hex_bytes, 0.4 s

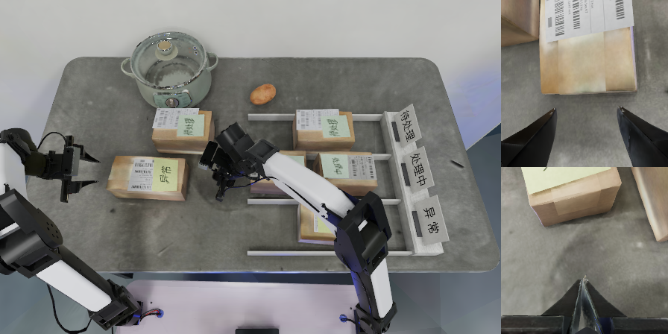R -88 795 355, -51 85 13, 30 3 95, 0. L -420 794 371, 49 83 28, -4 34 -94, 50. Camera 902, 0 90 44, 100 0 0

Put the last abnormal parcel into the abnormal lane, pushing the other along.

9097E18E47E27FE7FAFFF5EB7FD79D81382D7FD6D8
